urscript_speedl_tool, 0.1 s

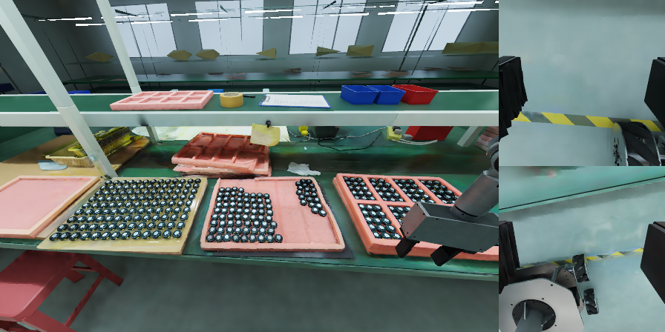R 440 460 232, 0 100 0, 97 0 -26, 72. L -451 916 43, -1 97 23, 100 1 0, 72. Base. Camera 585, -1 58 82, 100 2 0

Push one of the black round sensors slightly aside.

speedl(in_tool([0.000, 0.000, 0.000, 0.00, 0.00, 0.00]), a=5) # right
rq_move(0) # right
speedl(in_tool([0.000, 0.000, 0.000, 0.00, 0.00, 0.00]), a=5) # left
rq_move(0) # left
set_base([0.049, 0.020, 0.02])
